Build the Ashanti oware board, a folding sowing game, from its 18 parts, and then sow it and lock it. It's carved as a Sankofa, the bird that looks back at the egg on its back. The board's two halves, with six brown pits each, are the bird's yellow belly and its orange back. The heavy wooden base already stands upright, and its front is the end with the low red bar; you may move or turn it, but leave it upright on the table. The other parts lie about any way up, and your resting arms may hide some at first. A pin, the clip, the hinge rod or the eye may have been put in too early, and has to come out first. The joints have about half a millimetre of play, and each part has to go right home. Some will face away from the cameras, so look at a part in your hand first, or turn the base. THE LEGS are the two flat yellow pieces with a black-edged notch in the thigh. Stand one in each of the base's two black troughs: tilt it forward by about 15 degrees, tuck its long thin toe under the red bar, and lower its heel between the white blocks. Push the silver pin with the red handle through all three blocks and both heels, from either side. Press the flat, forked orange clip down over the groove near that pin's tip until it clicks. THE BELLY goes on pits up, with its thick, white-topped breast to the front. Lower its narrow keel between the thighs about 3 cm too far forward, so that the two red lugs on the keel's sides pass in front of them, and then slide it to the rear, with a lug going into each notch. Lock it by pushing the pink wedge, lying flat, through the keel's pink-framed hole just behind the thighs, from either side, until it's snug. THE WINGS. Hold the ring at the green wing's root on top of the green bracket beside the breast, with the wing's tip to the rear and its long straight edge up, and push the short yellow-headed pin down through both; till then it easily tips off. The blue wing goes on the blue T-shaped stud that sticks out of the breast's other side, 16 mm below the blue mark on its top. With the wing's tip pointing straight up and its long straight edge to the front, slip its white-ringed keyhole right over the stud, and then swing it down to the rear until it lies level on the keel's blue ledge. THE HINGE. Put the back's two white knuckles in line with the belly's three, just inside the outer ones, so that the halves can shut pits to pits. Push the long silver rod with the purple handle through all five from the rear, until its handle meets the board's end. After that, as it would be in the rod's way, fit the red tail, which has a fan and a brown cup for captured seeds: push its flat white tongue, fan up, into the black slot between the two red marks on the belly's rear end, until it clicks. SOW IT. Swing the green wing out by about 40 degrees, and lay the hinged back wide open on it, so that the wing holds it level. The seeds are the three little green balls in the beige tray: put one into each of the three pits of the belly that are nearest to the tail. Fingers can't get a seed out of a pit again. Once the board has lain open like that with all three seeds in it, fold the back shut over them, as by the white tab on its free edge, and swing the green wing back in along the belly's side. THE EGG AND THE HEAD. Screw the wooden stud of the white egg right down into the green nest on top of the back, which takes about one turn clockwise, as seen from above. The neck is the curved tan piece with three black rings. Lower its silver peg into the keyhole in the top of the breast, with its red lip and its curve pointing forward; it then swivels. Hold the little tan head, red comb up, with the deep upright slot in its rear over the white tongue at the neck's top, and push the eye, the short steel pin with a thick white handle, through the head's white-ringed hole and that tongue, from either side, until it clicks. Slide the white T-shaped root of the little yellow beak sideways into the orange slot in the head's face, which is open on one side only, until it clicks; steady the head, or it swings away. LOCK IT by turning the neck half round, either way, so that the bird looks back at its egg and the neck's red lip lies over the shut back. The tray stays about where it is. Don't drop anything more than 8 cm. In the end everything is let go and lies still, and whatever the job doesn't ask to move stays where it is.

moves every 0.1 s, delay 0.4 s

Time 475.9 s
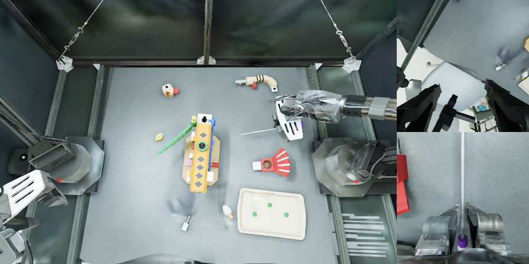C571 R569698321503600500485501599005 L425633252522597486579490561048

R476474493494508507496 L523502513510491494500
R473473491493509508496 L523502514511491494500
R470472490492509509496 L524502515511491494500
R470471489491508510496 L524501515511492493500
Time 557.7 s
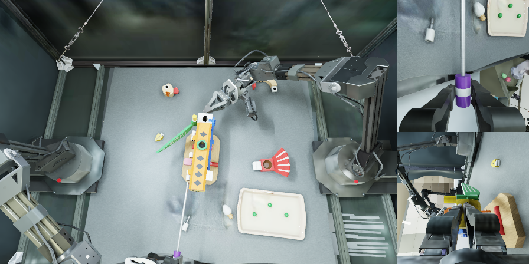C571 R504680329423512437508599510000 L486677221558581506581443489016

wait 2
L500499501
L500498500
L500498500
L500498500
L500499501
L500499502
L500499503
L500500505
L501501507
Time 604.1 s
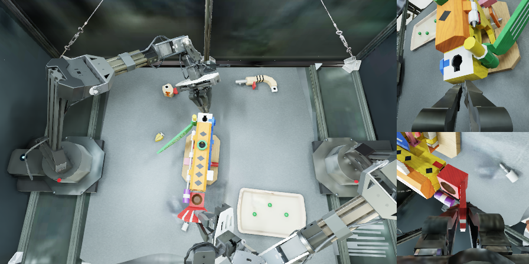C571 R498676250432558545492555417007 L507680328535564431420558513000

R499500505
R500500504
R500501504
R500501504
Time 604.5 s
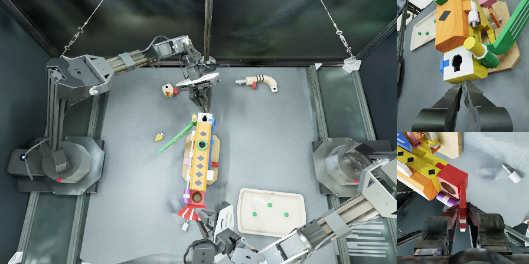C571 R498676251433558545491554417007 L507680328535564431420558513000

R499499504
R500500503
R499500503
R499500504
R499500503
R499500503
R499500503
R499500503
R499500503
R499500503
R499500503
R499500503
R499500503
R499500503
R499500505
R500500507
R500500509
R499500510501502500494
R499500510
R499500510
R499500510
R499500510
R499500510
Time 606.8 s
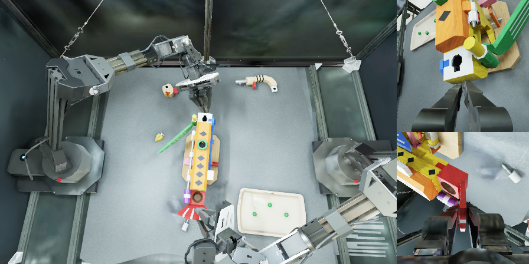C571 R498676252432558545491554416007 L507680328535564431420558513000

R499500510
R499500510
R499500510
R499500510
R499500510
R499500510
R499500510
R499500510
R499500510
R499500510
R499500510
R499500506501501500494
R500500502
R500500502500500500514
R500500503500501500511
R500500502500500500508
R500500497
R500500497
R500500496
R504496491 L500500503
R508493486500498500500 L500499507
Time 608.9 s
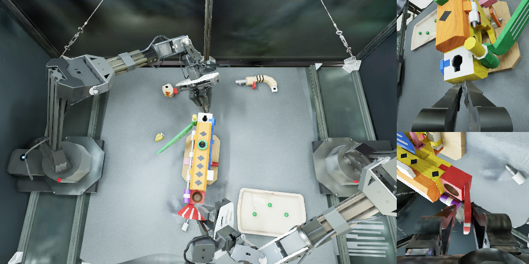C571 R498676253433558546490555417018 L507680328535564431420558513000

R513488482 L500500511
R518484479 L501501514
R515487479500497500500 L499503514
R514486476499496501500 L498503513
R513487477499496501500 L497504512500497501500
R514487476499496501500 L497504512500497501500
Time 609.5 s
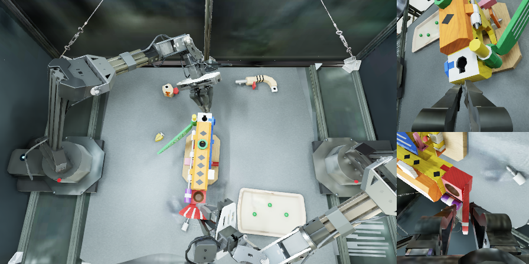C571 R500674253435559548489555417018 L508679328533563430421559515000

R511489477499496501500 L497503512500497501500
R510490478499496501500 L497504512500497501500
R509490478499495501500 L497503510
R510491478499495501500 L497502509
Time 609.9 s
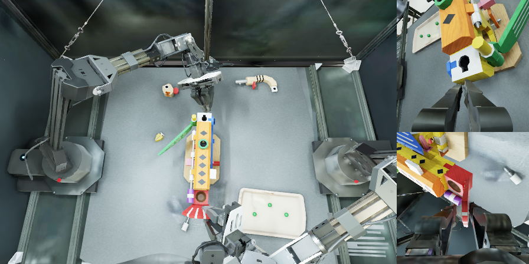C571 R504670251435559548489556418018 L508679329533563430421559515000

R510491478499496502500 L498502506
R510492478499496501500 L499501503
R509492479499496501500
R507494479498496501500
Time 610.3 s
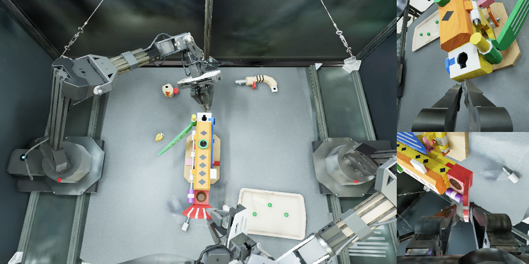C571 R506668250435559548489556418018 L508680331534563430420558514000

R505495480498495501500
R504496481499495501500
R504496481499495501500
R504496481499495501500
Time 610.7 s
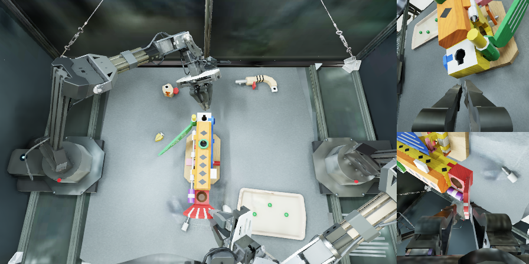C571 R508667249435558549489556418018 L508680331534563430420558514000

R504496481499495501500
R503498483499496501500
R502500487
R501501492
R500501496
